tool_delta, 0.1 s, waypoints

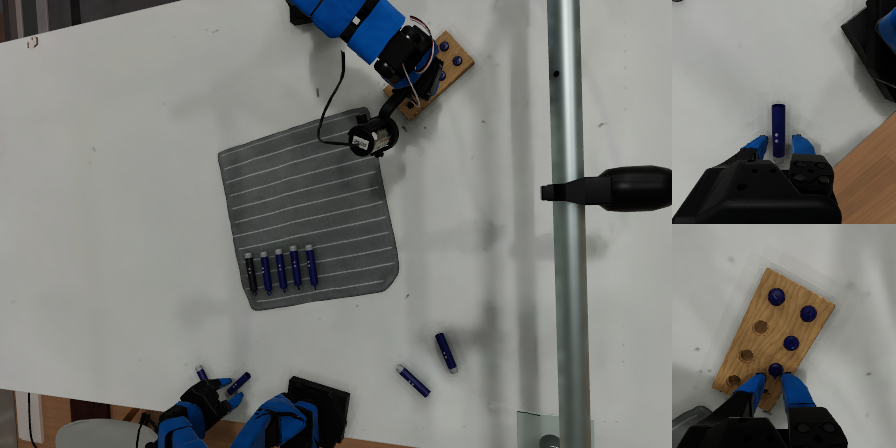R -96 629 142, 0 100 0, 93 0 -38, 14. L -416 643 -332, -1 100 0, 69 0 -72, 23. Camera 665, -34 94 -7, 94 34 0

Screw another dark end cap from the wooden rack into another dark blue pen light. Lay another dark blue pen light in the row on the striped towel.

R500503506499499500501 L501501508500500502501
